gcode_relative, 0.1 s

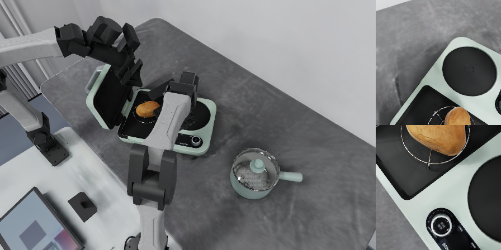R 330 -82 143, 3 41 -91, 99 -14 -3, 55. L 348 130 244, 65 -32 -69, -44 -90 1, 70. Camera -10 -447 918, 41 38 -83, 68 -73 0

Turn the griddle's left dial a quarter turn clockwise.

T1 G91 G1 X0.5 Y0.4 Z-0.3 A0.0 B0.0 C0.0 S56.4
T2 G91 G1 X-0.3 Y1.3 Z2.4 A0.1 B0.0 C0.2 S70.4
